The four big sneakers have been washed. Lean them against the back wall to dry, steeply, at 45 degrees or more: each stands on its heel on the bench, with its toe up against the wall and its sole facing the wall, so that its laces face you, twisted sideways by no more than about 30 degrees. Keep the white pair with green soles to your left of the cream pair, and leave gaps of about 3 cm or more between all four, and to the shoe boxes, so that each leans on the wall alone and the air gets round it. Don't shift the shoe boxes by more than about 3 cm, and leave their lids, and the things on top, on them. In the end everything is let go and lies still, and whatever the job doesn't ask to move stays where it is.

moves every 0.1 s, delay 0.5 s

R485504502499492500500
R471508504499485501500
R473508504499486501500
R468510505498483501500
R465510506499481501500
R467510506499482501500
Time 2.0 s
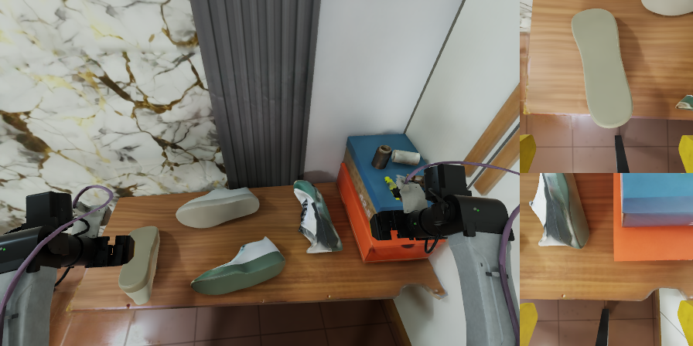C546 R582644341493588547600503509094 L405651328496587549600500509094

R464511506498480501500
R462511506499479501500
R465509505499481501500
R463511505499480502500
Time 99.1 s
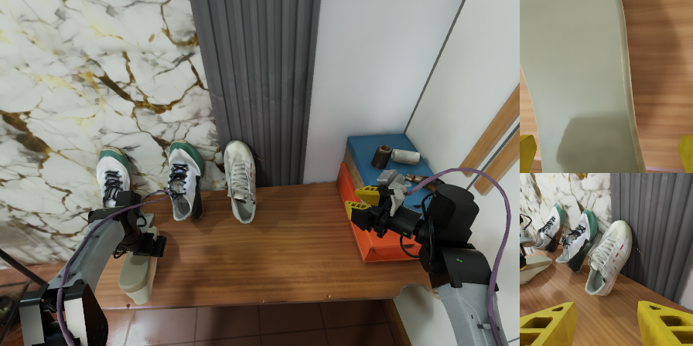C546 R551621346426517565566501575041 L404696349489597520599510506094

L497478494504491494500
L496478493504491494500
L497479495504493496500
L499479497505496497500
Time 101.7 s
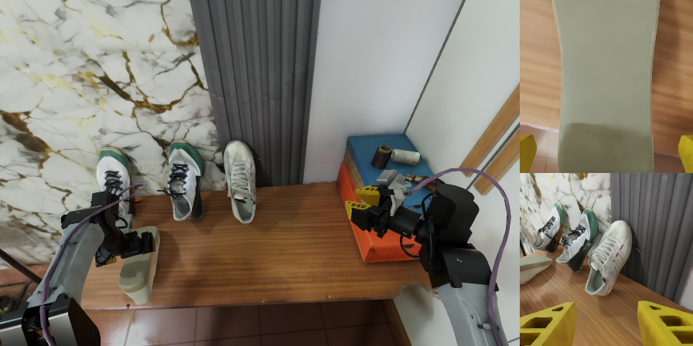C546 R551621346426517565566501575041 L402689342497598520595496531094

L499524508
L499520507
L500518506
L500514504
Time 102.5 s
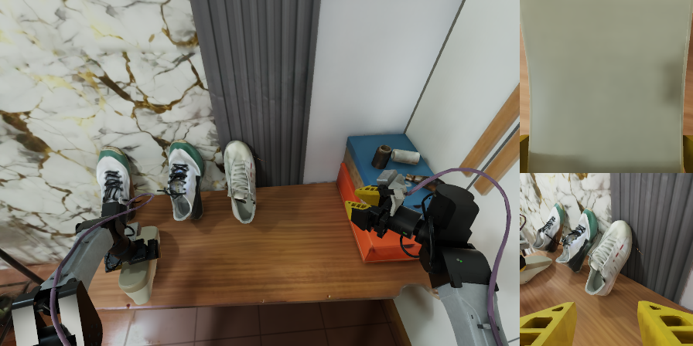C546 R551621346426517565566501575041 L401704344499598519595495531094

L500506501
L500504501500500500460
L500503500500500500460
L501503500500500500460
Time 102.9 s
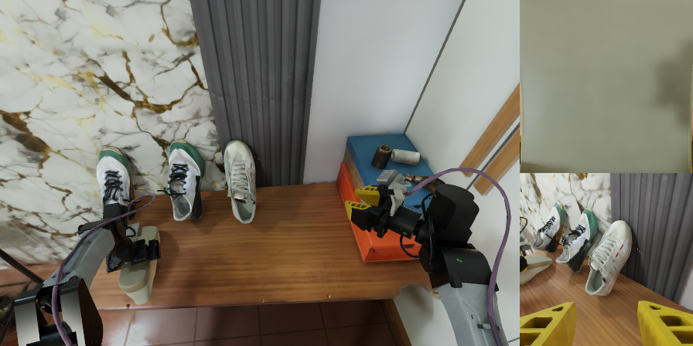C546 R551621346426517565566501575041 L401706345499598520595495531094

L501503500500500500460
L500503500500500500460
L501503500
L501503500
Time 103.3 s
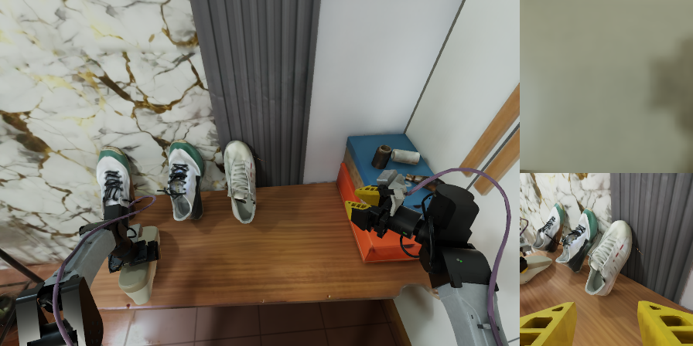C546 R551621346426517565566501575041 L401707346499598520595495531085

L501503500
L500503500
L500503500
L500503500
L500503500
L500503500
L500503500
L500503500
L500503500
L500503500
L501503500
R492503500500497500517 L504489497502500500490
R484507499500494500517 L508475494504500500490
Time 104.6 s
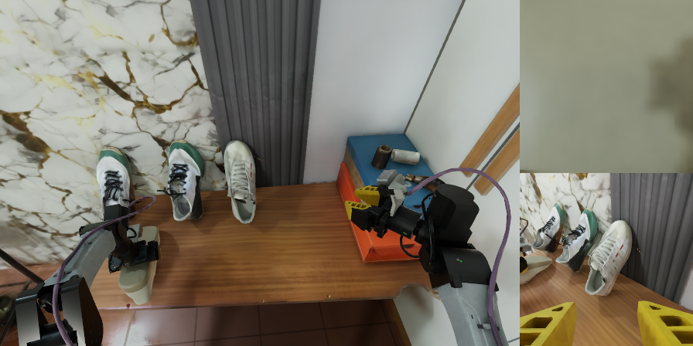C546 R551621346426517565566501575041 L401707346499598521595495531085

R484507500501494500510 L508471493504500500490
R479511499500492501500 L515460490507498496490
R477512500501491501500 L521449491511497493490
R476512499501491501500 L523446492514497491490
R469514498501489502500 L526450493516496487490
R464515497501486502500 L529458494518495483490
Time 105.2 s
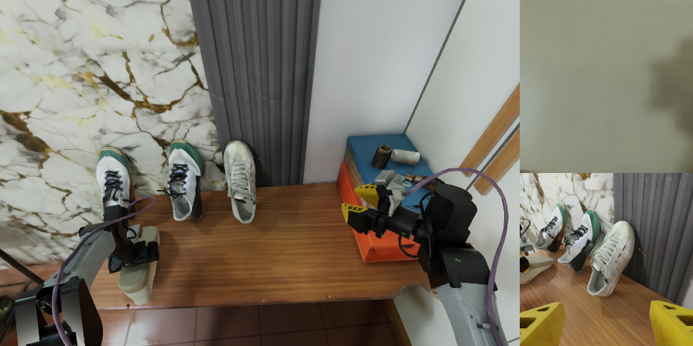C546 R549621346425517563564500576057 L401707345499598521595495531085

R471512498501489502500 L524469496514496485490
R470512498501489502500 L523469502516497483490
R466513496502487503500 L523466509519497482490
R467511495502487503500 L522466510519498484490
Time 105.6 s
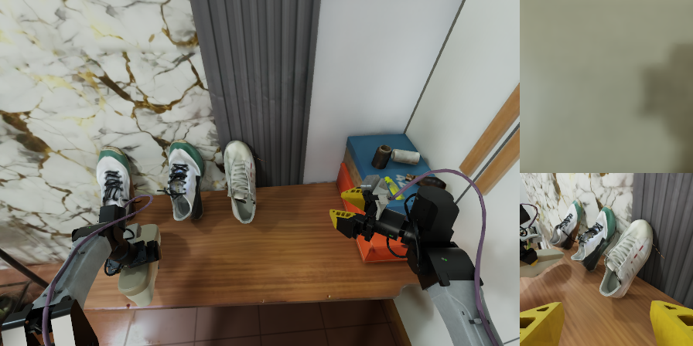C546 R542625345419517556557500582058 L406698342503596527594488532085

R466514495502487503500 L521462511520498483490
R464513493502486503500 L520460514521498482490
R464512491503486503500 L519462514520498482490
R462514491502485503500 L519461514520499481490
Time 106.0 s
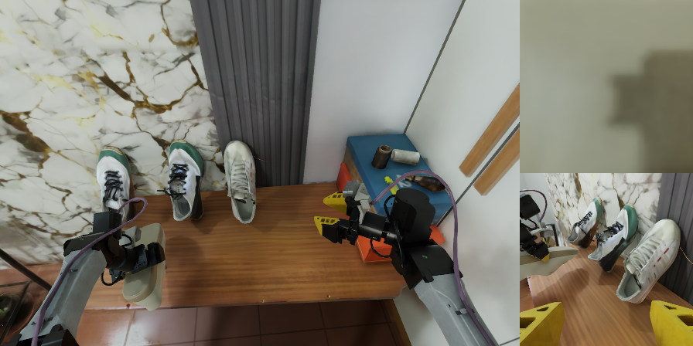C546 R532630344412516546546501589058 L414694338515593534590473534085

R462514491502485503500 L520459515521500480490
R463513490502485503500 L519458516521500481490
R462515489502485503500 L520455516522501480490
R462515488502485503500 L520452516523501479490
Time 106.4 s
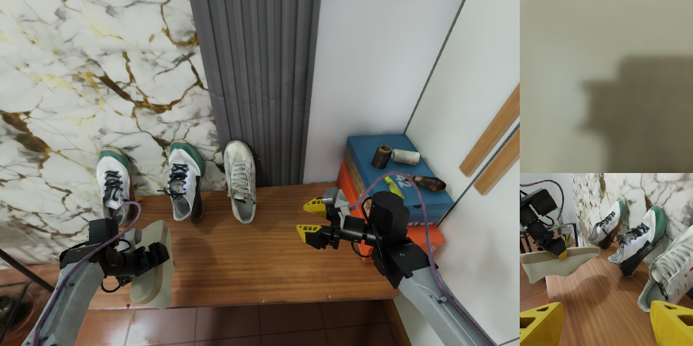C546 R521635342407514533533501594058 L421691338527586543583457534085

R463515488502486503500 L518452516522502480490
R463516487502485504500 L518450516523502480490
R462516486502485504500 L519448516523503479490
R466515487502486504500 L517449514523503480490
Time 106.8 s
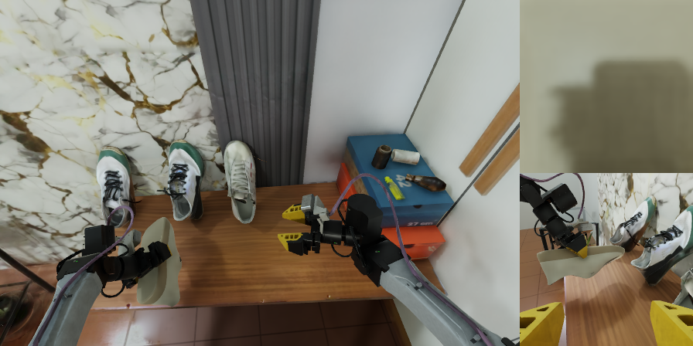C546 R510640339403512519519501598058 L426688339538577551574441533085

R465515486502486504500 L517446514523504479490
R464513486503485504500 L517443514524505477490
R468510487503487504500 L515444513523505480490
R466509486503486504500 L514444512523505479490
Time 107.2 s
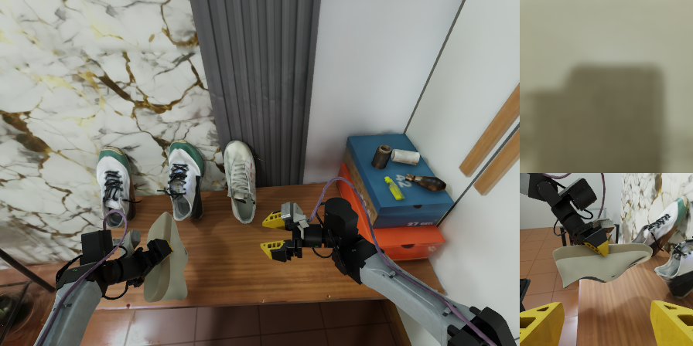C546 R499645336401510507507500600058 L430685340547567558563429530085

R467505487504487506500 L512443511522506479490
R472502488504489505500 L510446509521506483490
R475504489503490504500 L508447508521506486490
R479502490503491504500 L507450507520506488490
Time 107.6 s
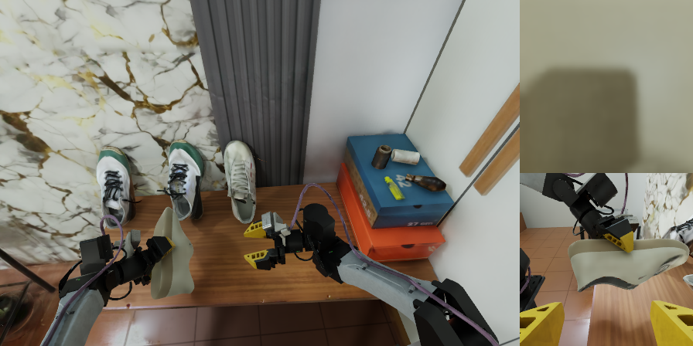C546 R488652333401508493493500600058 L435681343556552564548416525085

R479502491503491504500 L506454505519506490490
R482504490501492503500 L505456504518506492490
R485504491501493503500 L504458503517506495490
R487502492501494502500 L503461503516506496490
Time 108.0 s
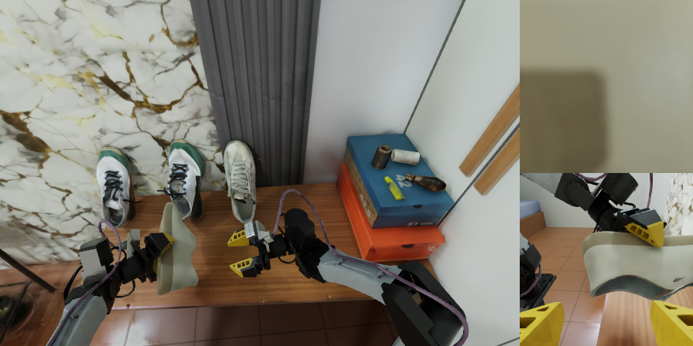C546 R478658329402506480479499598058 L438676346564534569529406520085

R488501493501495502500 L502465502515506498490
R488501494500495502500 L502468502514505498490
R489503494500495502500 L502469501514505498490
R489504494500495501500 L502470501514505499490
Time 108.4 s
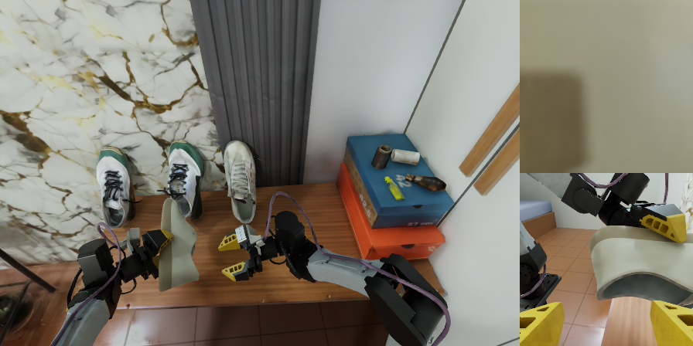C546 R473660326404504473473496596058 L440672347567524570518403516085

R491503494500496501500 L502470501514505500490
R493501495500497501500 L501470501514504501490
R494500496 L501472501513504501490
R495501496 L500477502511502502490
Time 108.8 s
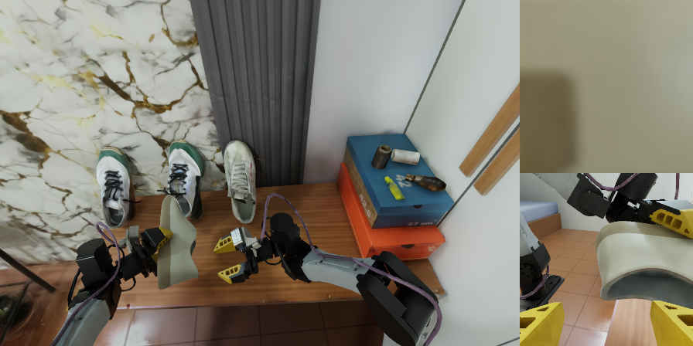C546 R470661325405503469469495595058 L440669347569519570514402514085

R495501496 L500481502508501502490
R495501497 L499485502506500502490
R496501498 L499490502504500501490
R498501499 L499495501
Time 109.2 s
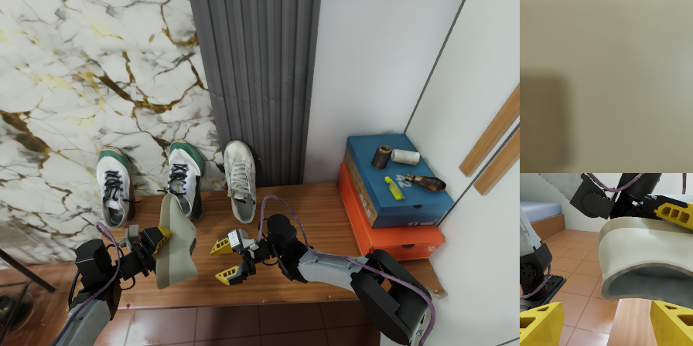C546 R469662324406502467467494594058 L441667347571515569512401509085

hold
hold
hold
R486501496501500499500
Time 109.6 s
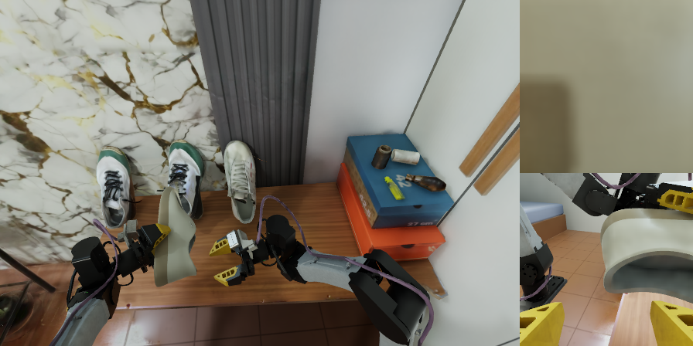C546 R468662324406501466466494594058 L441662348572511568513401502085

R473502492502501499500
R472503492502502498500
R473506494502504498500
R477507500501505497500
R478506503501505498500
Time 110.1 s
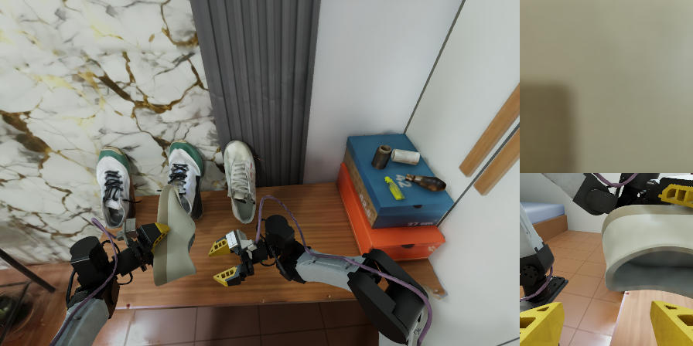C546 R467662323406501465465495594058 L441661348572510568514401500085

R481506502501504498500
R484506502501504498500
R487504502501504498500
R490503502501503499500 L500502500
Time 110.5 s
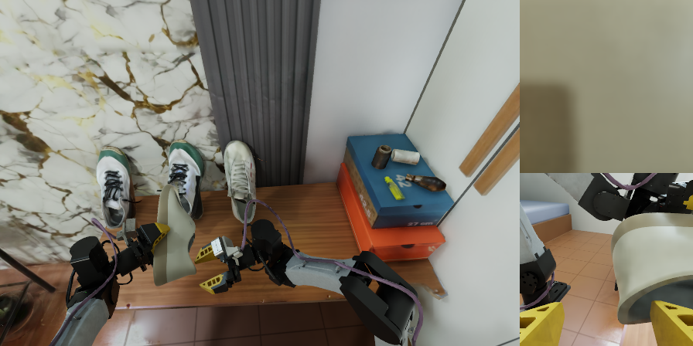C546 R459661318407502463463493593058 L441661348572510568514401500085

R491502502501503499500 L500502500
R491501501 L501502500
R491500500 L501502500
R495499501 L501502499
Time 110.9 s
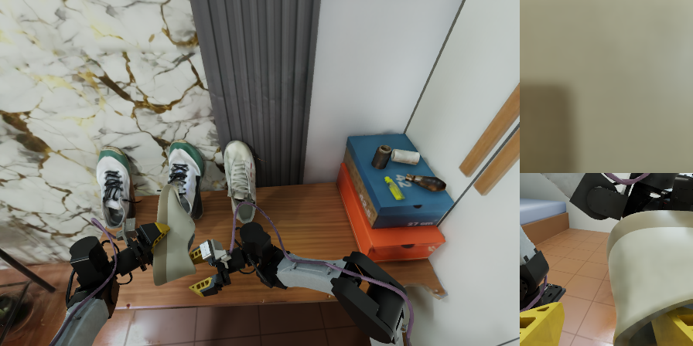C546 R453662317407503464464493593058 L441661348572510568513401500085

R498497503 L501502499
R499497502502502501460 L501502499
R499497502502502501460 L501502499
R499497501502500501460
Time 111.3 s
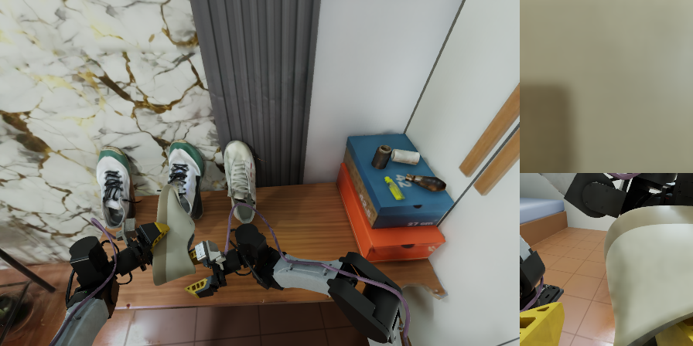C546 R450663317406504465465494594058 L441661348572510569513401501085

R500498497501498501479 L497501503500497501490
R500499496501498501479 L498501502
R500498496501498501479 L498501502
R500499497 L498502502
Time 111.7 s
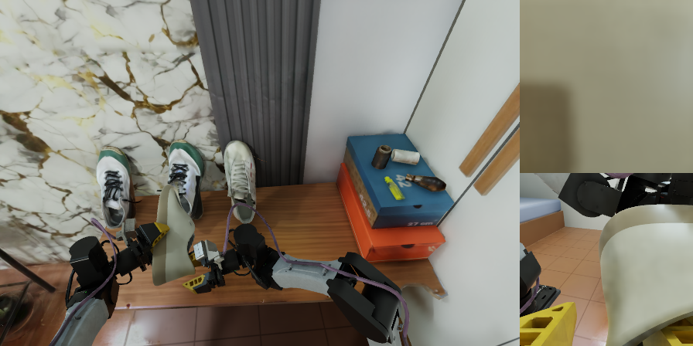C546 R449663318405504468468494594031 L441661347573510568513401501085

R500499497 L498502503
R500499497 L498502503
R500499497 L498502502
R500499497 L498502502
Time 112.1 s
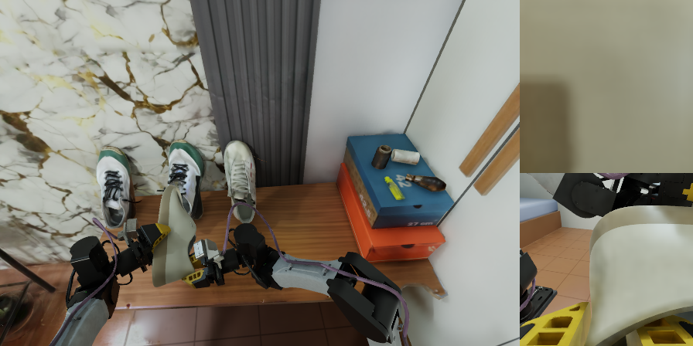C546 R449663318405504469469494595022 L442661347574510567513401500085

R501499497 L498502502
R501499497 L498503502
R501499497 L498503502
R501500497 L498503502
R501499497 L498502502
R501500497 L498502502
R501500497 L498502502
R501500497 L498502502
R501492497503499503490 L498505502498499500490
R501485497506499505490 L498508501497498499490
R501477497508499508490 L498511501495498499490
R501470497511499510490 L498514501494498499490
R501470497511499510490 L498513501494498499514
R501470497511499510490 L498513501494498499510
R501470497511499510490 L498513501494498499509
R501469502511502511490 L504512495493503497500
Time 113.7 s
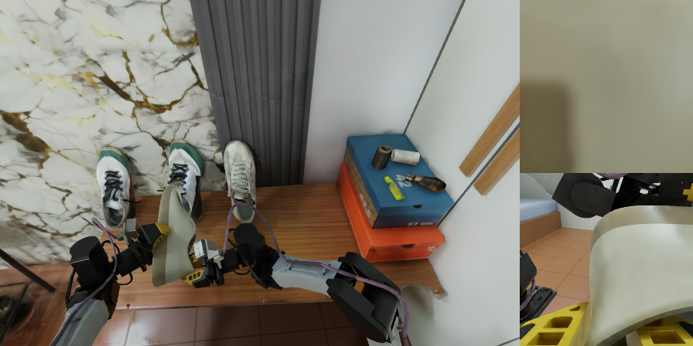C546 R449663318405504469468494595022 L442661347573510567513401500085

R501468511511506512490 L508511490493507495500
R501469516510508511490 L509511489493508495500
R502468515510509511490 L499509487494505495500
R502468514511509510490 L488507485495502496500
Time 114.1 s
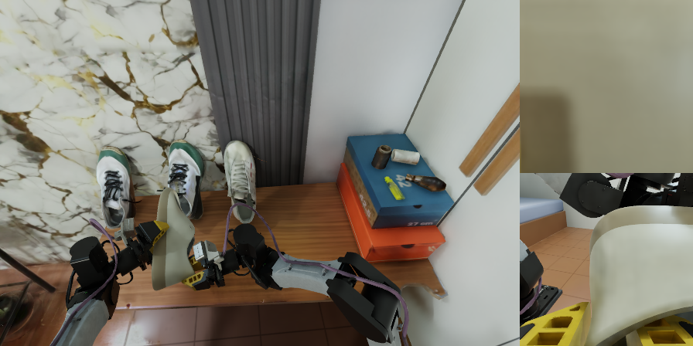C546 R449663316407504464464494593022 L439661350568511573516401501093

R508464515512512509490 L477504484496497496500
R514460519514515509490 L469501483497493497500
R528454524517521506490 L470499483498492498500
R539450527519525504490 L474500484498493498500
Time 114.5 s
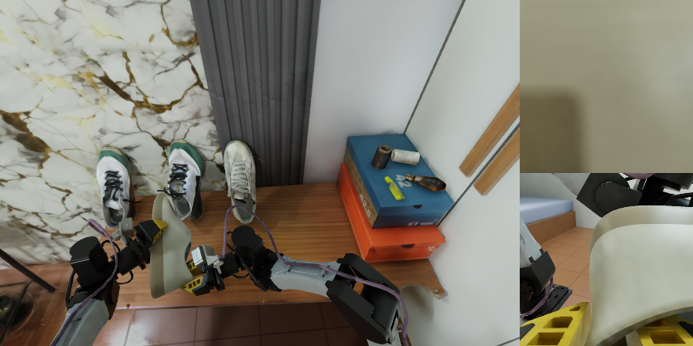C546 R449663313408504460460494591022 L438662350566512574517401501094

R535456525517522503490 L486501487498497498500
R533475522513521497490 L493496488500500499500
R532499521508522489490 L495493487502501500500
R535519523503524482490 L496492487
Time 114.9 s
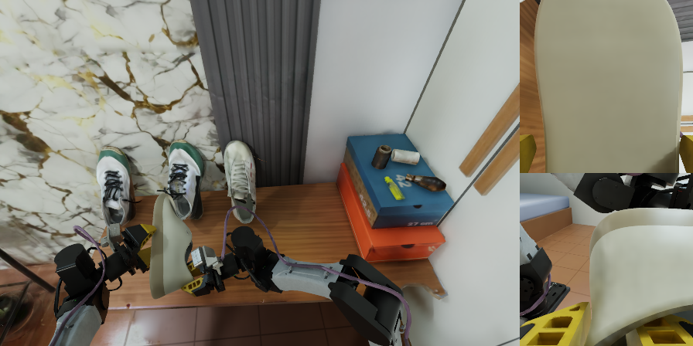C546 R450663313407506464464492593022 L429661347562511578515401502094

R539523526502525480490 L498492488502502500500
R542522531503526480490 L504494491502503499500
R543522533504526480490 L506494492502504499500
R543526533503524479490 L507494493502505499500
